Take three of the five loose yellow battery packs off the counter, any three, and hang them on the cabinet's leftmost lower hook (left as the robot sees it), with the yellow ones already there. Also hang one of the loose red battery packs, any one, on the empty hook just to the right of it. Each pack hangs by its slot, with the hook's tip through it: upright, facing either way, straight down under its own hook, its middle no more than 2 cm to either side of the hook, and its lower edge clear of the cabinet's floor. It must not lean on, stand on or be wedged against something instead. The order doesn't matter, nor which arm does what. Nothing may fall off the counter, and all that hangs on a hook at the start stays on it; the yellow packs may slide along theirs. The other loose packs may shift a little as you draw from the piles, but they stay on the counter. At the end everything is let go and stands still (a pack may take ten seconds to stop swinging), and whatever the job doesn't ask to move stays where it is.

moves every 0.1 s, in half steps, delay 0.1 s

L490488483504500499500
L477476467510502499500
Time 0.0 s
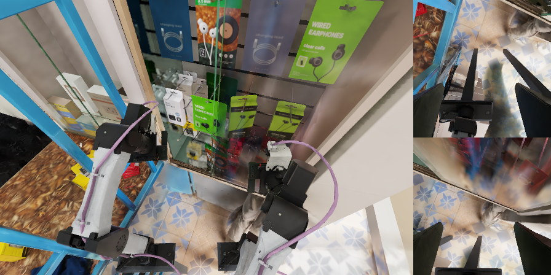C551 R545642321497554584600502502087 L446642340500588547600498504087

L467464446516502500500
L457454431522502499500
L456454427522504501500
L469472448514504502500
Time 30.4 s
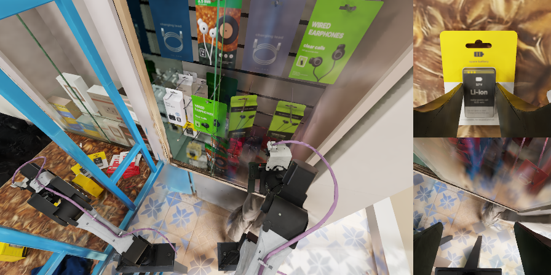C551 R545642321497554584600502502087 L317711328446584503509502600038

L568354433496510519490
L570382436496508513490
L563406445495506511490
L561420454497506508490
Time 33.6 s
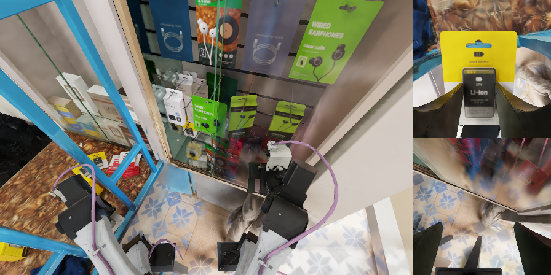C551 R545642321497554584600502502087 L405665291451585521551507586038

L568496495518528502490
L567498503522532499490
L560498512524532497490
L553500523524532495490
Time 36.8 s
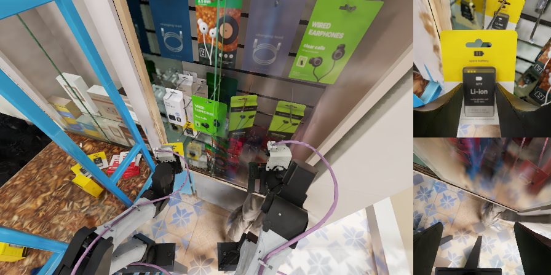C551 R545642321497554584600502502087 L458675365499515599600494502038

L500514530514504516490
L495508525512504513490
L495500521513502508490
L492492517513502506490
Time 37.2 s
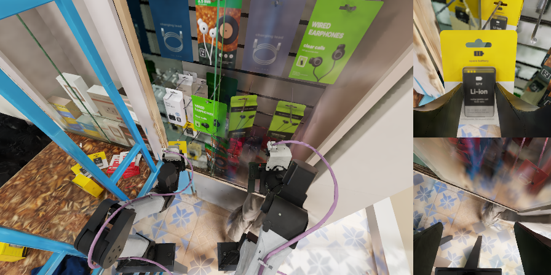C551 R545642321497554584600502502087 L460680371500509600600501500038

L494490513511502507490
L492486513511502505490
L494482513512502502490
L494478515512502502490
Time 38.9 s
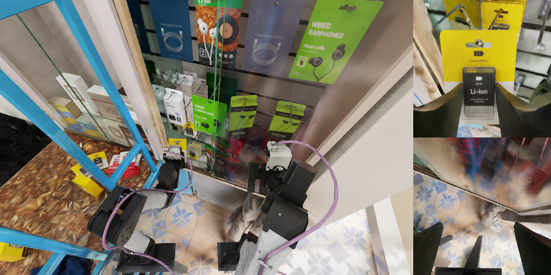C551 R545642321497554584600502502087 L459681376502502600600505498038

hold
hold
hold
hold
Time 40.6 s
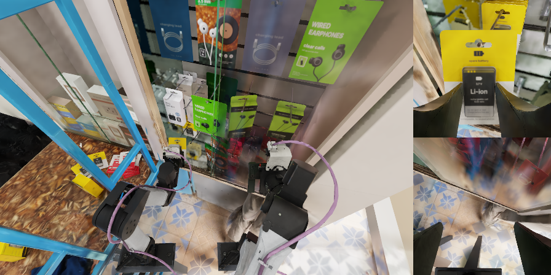C551 R545642321497554584600502502087 L458682378503501600600506497038

hold
hold
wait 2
L500506502500500502490
L501510506
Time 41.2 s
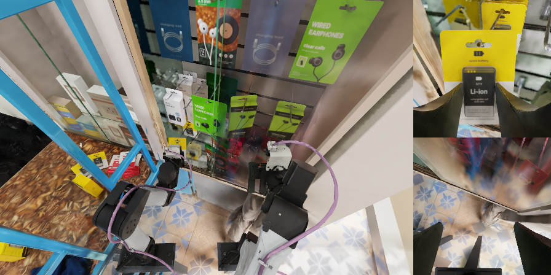C551 R545642321497554584600502502087 L458682378503501600600506497038

L499514508
L500512512500502502490
L498506514
L500506512
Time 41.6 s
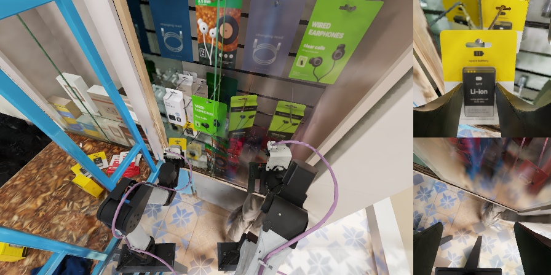C551 R545642321497554584600502502087 L458685379503501600600507497038

L501504508
L501500504
hold
hold
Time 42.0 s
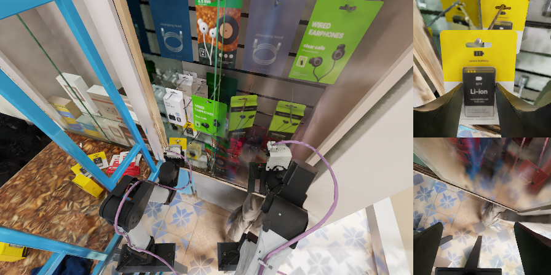C551 R545642321497554584600502502087 L458685380503501600600507497038

hold
L501502504502500502490
L501504508
L503510510
L503512510
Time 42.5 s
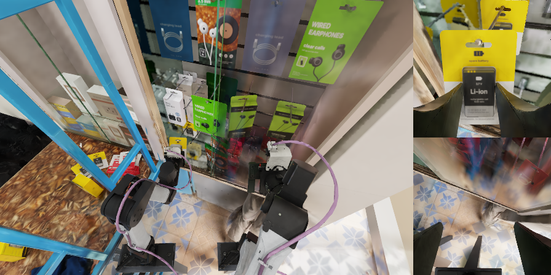C551 R545642321497554584600502502087 L458686381504500600600508497038

L503508508
L505510507502502500490
L507508509
L507512509
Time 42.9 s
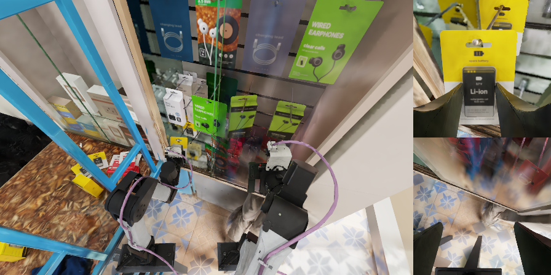C551 R545642321497554584600502502087 L459687383504499600600508496038

L508508511502502498490
L506506513
L508506515501502496490
L506506515
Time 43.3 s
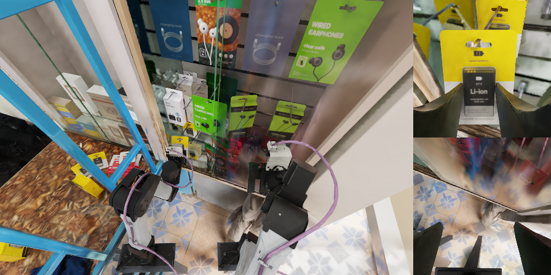C551 R545642321497554584600502502087 L460688385505497600600507496038

L506506513503502494490
L506504513503502494490
L506506511501502494490
L508504513501502494490
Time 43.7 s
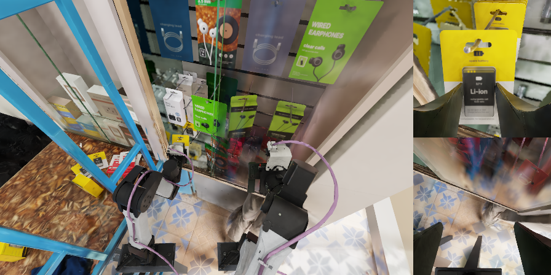C551 R545642321497554584600502502087 L461688388505495600600507495038

L508506513503504492490
L508506515503504492490
L508506515503504490490
L510504515503504490490
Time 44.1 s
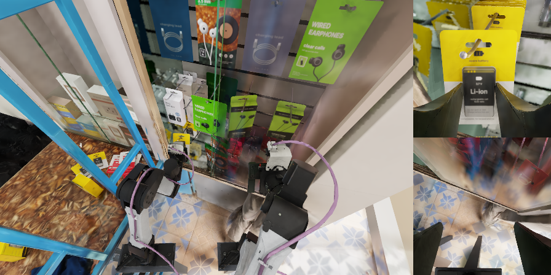C551 R545642321497554584600502502087 L462688390506493600600505494038

L508506515503504490490
L508506513501502492490
L505506507501502494490
L504504501
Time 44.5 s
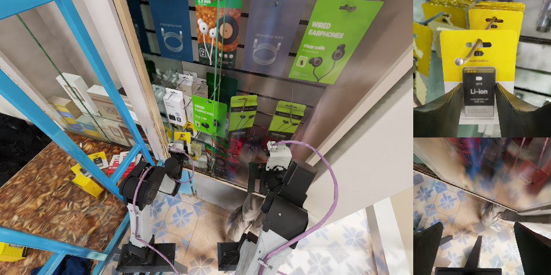C551 R545642321497554584600502502087 L463688393507491599600503493038

L504504499
L502504500
L502504500
L502504500
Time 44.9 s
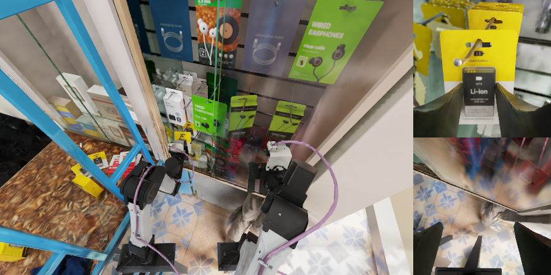C551 R545642321497554584600502502087 L463688393508490599600502493038

hold
hold
L500502498498500498516
L500502498498500500516
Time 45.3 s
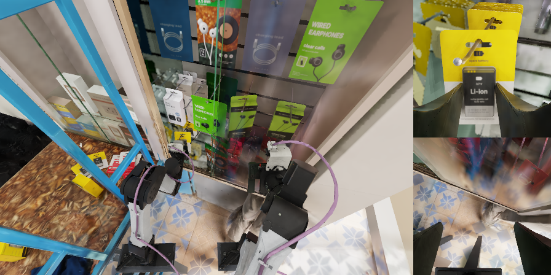C551 R545642321497554584600502502087 L463689393508490599600500492038

L500502498498500500514
hold
hold
hold
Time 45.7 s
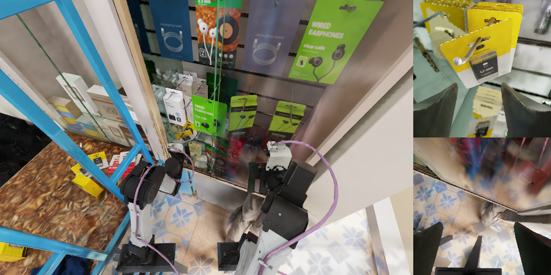C551 R545642321497554584600502502087 L463689393508490599600500492053

hold
hold
hold
hold
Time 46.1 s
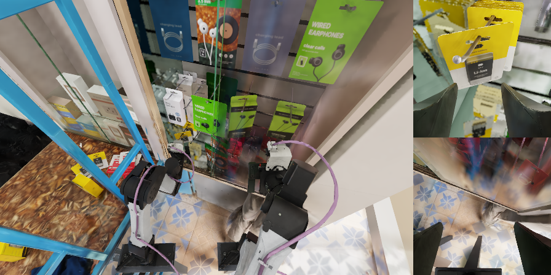C551 R545642321497554584600502502087 L463689393508491599600500492053

hold
hold
hold
hold
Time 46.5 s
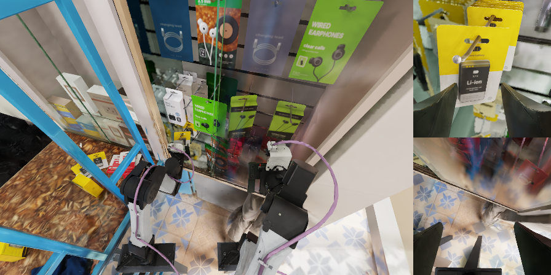C551 R545642321497554584600502502087 L463689393508491599600500492053

hold
L499494476498500500500
L496492452496500501500
L493488430492500501500
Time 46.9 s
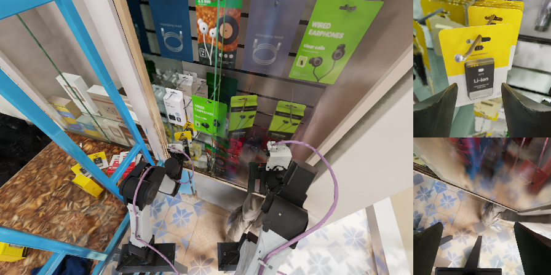C551 R545642321497554584600502502087 L462689391508492599600500492053

L492488420488500504500
L495486416488500502500
L498488442492500501500
L489484447490500499534
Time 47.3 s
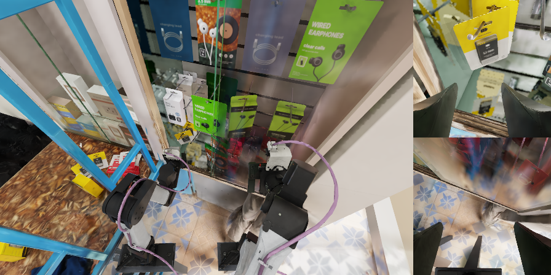C551 R545642321497554584600502502087 L460686378509498600600502491053

L478486440484500498534
L472472427483502496519
L484468452493502495500
L478472454493502493500
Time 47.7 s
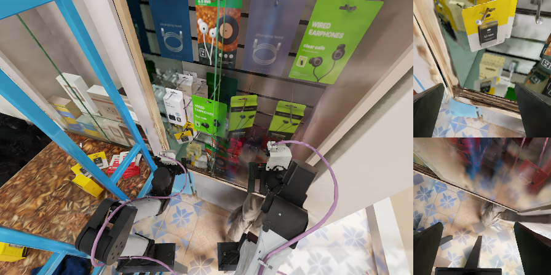C551 R545642321497554584600502502087 L457682368509508599600501491086

L469488448483502494500
L461478436483502492500
L478470458495502493500
L480474458495504493500
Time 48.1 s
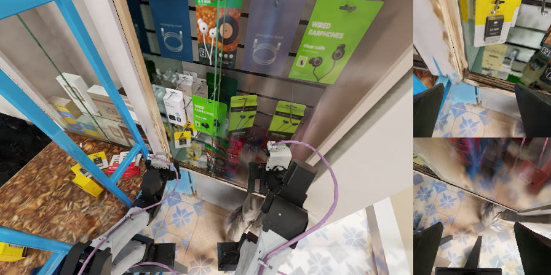C551 R545642321497554584600502502087 L451678358509516598600499491086

L475486449485502494500
L466470440487500492500
L481456466499502492500
L484446468503500492500
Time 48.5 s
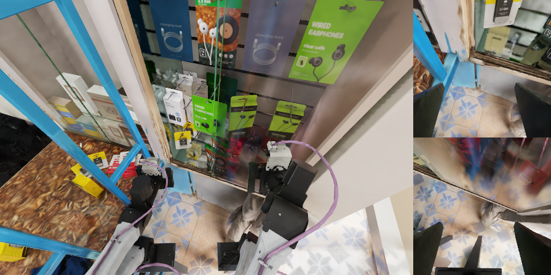C551 R545642321497554584600502502087 L445677347508526596600496493086

L478456456495500493500
L468454444495496493500
L481448466501498494500
L483450464503498494500
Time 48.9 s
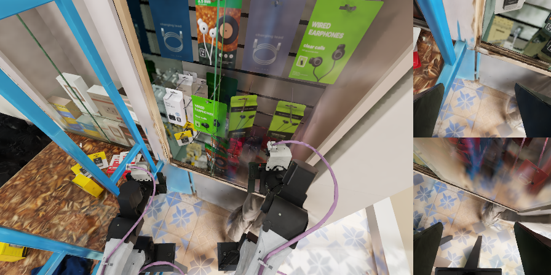C551 R545642321497554584600502502087 L440673338506531595600492496086

L475460451497494494500
L466456440496490497500
L479454462502494498500
L477454465502492500500
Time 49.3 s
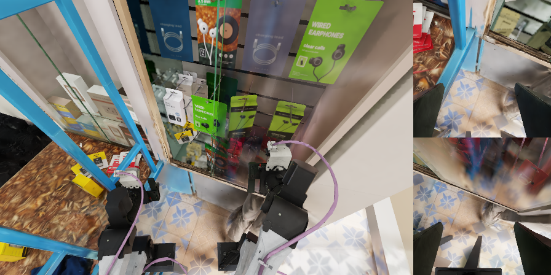C551 R545642321497554584600502502087 L434670328501536593599489503086

L470464454496486503500
L468462454497486504500
L460454457499482506500
L454458456495478509500
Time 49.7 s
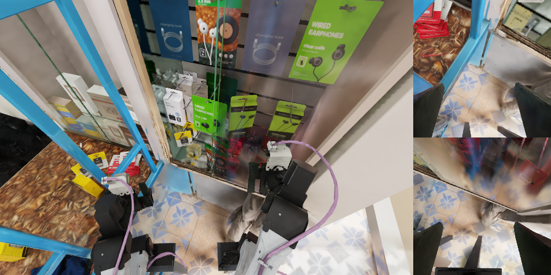C551 R545642321497554584600502502087 L428667319491541591598488516086

L448458460493474511500
L449456466492476513500
L448460471490478513500
L444468475487478512500
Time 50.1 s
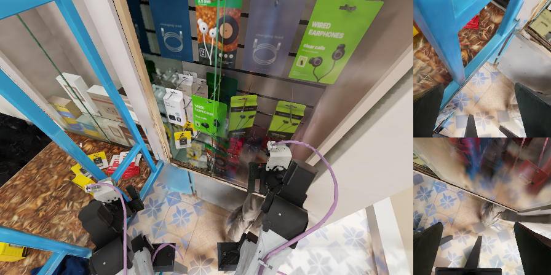C551 R545642321497554584600502502087 L419662310471544585593491536086

L446470475485480512500
L448468474485482512500
L436466474481484513500
L424466478479486511500
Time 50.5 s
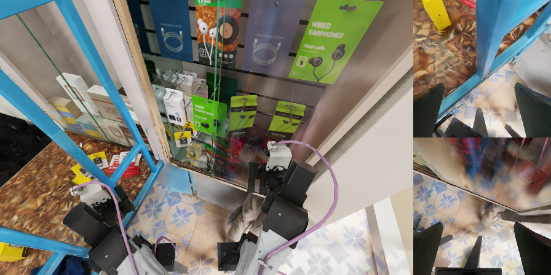C551 R545642321497554584600502502087 L410658304455549575585498553086

L444476489483496508500
L441482498483504506500
L432480501482506504500
L436480502484504504500
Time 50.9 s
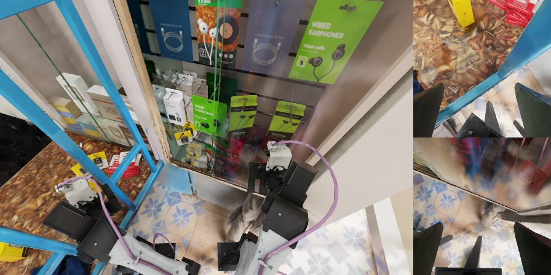C551 R545642321497554584600502502087 L400655301448554566581504559086

L431486513484512504500
L424482520487516506500
L430480519489514506500
L431490529490518503500
